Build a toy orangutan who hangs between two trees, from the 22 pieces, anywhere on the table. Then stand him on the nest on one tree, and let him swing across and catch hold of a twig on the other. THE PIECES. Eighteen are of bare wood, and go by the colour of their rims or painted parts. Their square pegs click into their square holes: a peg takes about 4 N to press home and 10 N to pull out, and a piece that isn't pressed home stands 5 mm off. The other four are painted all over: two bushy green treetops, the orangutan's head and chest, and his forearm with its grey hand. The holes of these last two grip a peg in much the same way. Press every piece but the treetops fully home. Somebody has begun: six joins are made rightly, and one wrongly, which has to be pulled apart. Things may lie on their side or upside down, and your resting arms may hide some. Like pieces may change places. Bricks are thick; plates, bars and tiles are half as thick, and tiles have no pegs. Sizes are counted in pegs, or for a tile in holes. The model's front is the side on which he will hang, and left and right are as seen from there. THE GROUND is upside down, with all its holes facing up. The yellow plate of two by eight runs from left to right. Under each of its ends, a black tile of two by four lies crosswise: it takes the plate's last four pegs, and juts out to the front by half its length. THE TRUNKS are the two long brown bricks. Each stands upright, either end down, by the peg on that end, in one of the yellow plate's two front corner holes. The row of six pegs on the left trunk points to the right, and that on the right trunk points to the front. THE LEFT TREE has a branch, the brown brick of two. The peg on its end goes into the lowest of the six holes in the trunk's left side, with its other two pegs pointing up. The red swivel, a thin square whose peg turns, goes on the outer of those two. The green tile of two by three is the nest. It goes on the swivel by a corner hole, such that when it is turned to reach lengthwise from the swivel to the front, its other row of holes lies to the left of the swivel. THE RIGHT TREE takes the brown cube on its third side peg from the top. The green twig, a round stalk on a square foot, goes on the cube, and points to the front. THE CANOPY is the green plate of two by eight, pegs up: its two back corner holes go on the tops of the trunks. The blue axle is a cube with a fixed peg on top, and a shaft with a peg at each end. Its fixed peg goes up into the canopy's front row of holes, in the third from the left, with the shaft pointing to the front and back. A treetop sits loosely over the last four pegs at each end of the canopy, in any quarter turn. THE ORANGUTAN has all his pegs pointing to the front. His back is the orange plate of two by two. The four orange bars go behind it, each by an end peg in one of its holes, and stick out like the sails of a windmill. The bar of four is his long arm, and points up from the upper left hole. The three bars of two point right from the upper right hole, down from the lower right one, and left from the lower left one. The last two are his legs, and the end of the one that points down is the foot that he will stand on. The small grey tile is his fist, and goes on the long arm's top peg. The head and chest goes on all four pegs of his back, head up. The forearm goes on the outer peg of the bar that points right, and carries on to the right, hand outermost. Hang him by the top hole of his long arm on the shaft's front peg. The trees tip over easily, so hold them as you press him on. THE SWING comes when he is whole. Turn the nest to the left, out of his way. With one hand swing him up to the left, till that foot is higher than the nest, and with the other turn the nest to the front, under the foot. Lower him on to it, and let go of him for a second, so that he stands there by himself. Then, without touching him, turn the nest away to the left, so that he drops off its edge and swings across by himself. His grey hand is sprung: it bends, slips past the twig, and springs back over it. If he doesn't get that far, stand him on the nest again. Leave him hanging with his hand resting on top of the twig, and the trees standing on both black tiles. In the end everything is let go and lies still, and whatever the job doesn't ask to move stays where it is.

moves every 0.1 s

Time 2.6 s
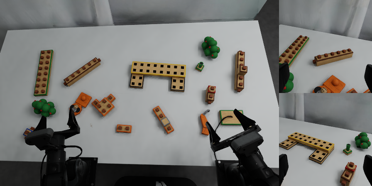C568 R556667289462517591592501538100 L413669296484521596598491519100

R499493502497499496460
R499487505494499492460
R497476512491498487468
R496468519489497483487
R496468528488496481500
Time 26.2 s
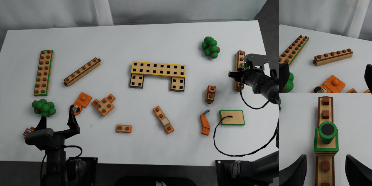C568 R599699345513578562598500479051 L413669296484521596598491519100

R501506501508500499500
R501508501506500499500
R500510500505500500500
R500510500504500499500
R500510500504500499500
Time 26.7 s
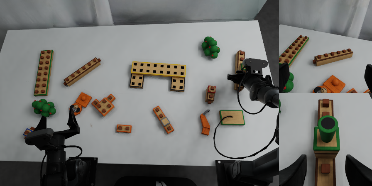C568 R599702346514572568598501479051 L413669296484521596598491519100

R501507500
R501505499
R500503499
R500502498
R501502498
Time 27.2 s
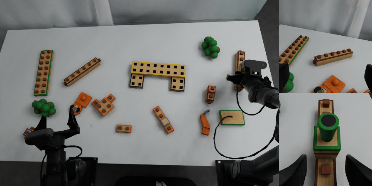C568 R599703346514570570598501479051 L413669296484521596598491519100

R500502498
R500502498
hold
hold
hold
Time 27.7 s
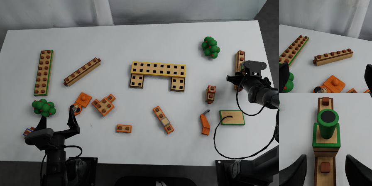C568 R599704345515571569598501479051 L413669296484521596598491519100

hold
R501506507
R502511512
R502512516
R502504515
R502501515
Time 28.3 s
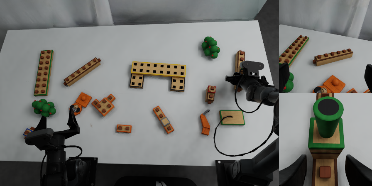C568 R600709348514572568598501478051 L413669296484521596598491519100

R501501514
R501501514
R501501513
R501501513
R501500513
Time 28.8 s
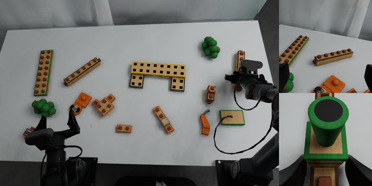C568 R600712350515572568598501478051 L413669296484521596598491519100

R501500512
R500498510
R500496508
R500495507
R500495507
R500495507
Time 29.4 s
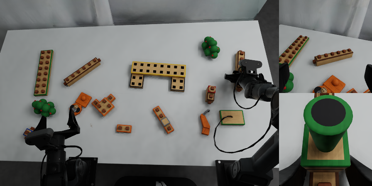C568 R601713352515572568598501478051 L413669296484521596598491519100

R499495507
R499495505
R499497503
R499498502
hold
